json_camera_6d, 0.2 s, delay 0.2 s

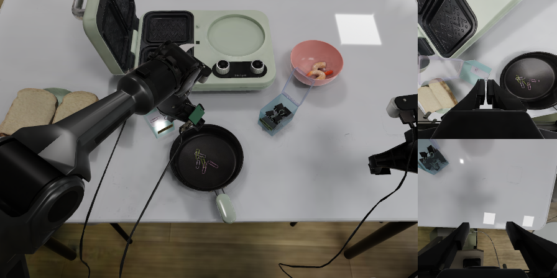R 346 44 587, 6 26 96, 99 -11 -3, 70. L -85 -56 691, -16 24 96, 79 61 -2, 2. Camera 680, 0 -47 -88
{"right": {"position": [0.346, 0.044, 0.587], "rotation": [-0.101, -0.958, 0.268, 0.993, -0.113, -0.032], "gripper": 0.070}, "left": {"position": [-0.085, -0.056, 0.691], "rotation": [0.594, -0.752, 0.286, 0.789, 0.614, -0.023], "gripper": 0.002}}

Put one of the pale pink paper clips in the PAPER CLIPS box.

{"right": {"position": [0.347, 0.044, 0.587], "rotation": [-0.101, -0.958, 0.268, 0.993, -0.113, -0.032], "gripper": 0.070}, "left": {"position": [-0.119, -0.079, 0.705], "rotation": [0.817, -0.497, 0.291, 0.521, 0.854, -0.004], "gripper": 0.000}}
